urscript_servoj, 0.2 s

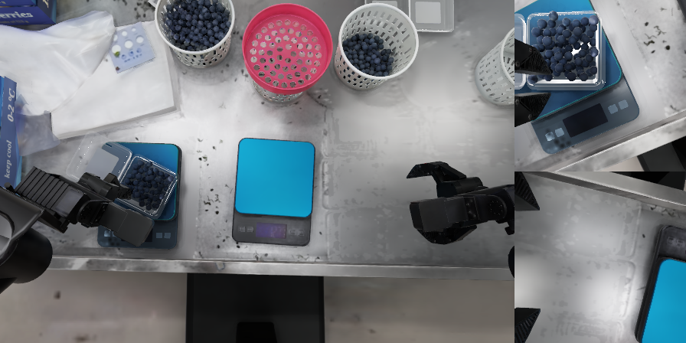R joints 4 -64 18 -117 20 17 71, 321 -315 132, 2 19 -98, 98 19 6, 103. L joints -18 69 -49 -120 -30 20 -71, 313 303 111, 1 0 -100, -90 44 0, 22. Camera 297 23 878, 11 -1 -99, 2 -100 2
servoj([0.0784, -1.1200, 0.3064, -2.0340, 0.3555, 0.2913, 1.2459]) # right
rq_move(0) # right
servoj([-0.3144, 1.2080, -0.8484, -2.0923, -0.5211, 0.3507, -1.2425]) # left
rq_move(201) # left

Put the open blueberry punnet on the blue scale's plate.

servoj([0.0823, -1.1260, 0.3010, -2.0335, 0.3530, 0.2891, 1.2454]) # right
rq_move(1) # right
servoj([-0.3101, 1.2160, -0.8465, -2.0943, -0.5156, 0.3494, -1.2386]) # left
